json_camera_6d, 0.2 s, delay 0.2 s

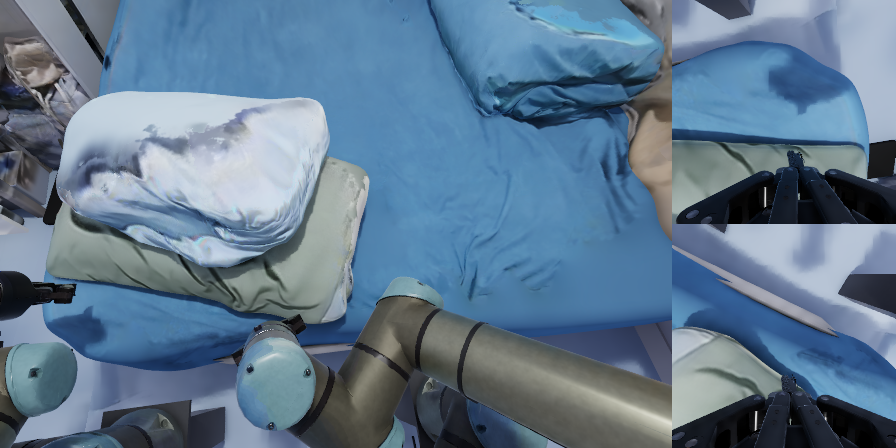R -127 206 603, -23 17 96, -85 45 -29, 0. L -514 126 614, -5 14 99, -100 -8 -4, 0. Camera 759, 7 -44 -89
{"right": {"position": [-0.127, 0.206, 0.603], "rotation": [0.476, 0.879, -0.040, -0.848, 0.446, -0.286], "gripper": 0.000}, "left": {"position": [-0.514, 0.126, 0.614], "rotation": [-0.070, 0.987, -0.142, -0.996, -0.077, -0.044], "gripper": 0.000}}

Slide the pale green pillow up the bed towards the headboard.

{"right": {"position": [-0.127, 0.213, 0.629], "rotation": [0.478, 0.878, -0.043, -0.847, 0.447, -0.287], "gripper": 0.000}, "left": {"position": [-0.514, 0.133, 0.640], "rotation": [-0.071, 0.987, -0.144, -0.996, -0.078, -0.043], "gripper": 0.000}}
